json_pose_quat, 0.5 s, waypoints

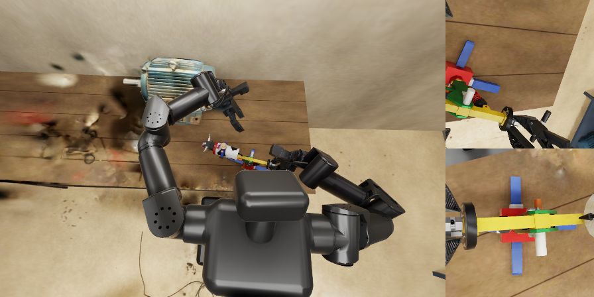R 276 -158 184, 7 29 -95, 96 -29 -2, 27. L 450 14 266, -38 -59 -72, -89 1 46, 103. Camera 50 92 1179, 29 2 -96, 8 -100 0
{"right": {"position": [0.276, -0.158, 0.184], "rotation": [0.097, -0.793, -0.589, -0.117], "gripper": 0.027}, "left": {"position": [0.450, 0.014, 0.266], "rotation": [0.374, 0.702, -0.604, 0.053], "gripper": 0.103}}

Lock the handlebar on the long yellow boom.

{"right": {"position": [0.274, -0.158, 0.184], "rotation": [0.097, -0.798, -0.583, -0.116], "gripper": 0.000}, "left": {"rotation": [0.373, 0.702, -0.604, 0.052]}}
